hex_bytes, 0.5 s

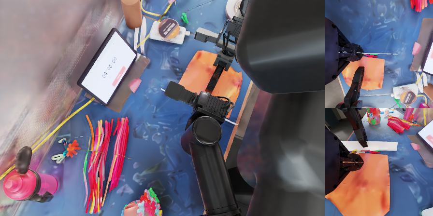R 178 935 365, -26 83 -50, 37 56 74, 0. L 130 913 288, 1 96 29, 43 -26 86, 1. Camera 949, 0 96 30, 100 0 0

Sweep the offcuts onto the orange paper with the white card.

807802803800800800FFF7F28EE8568157D888CFE0
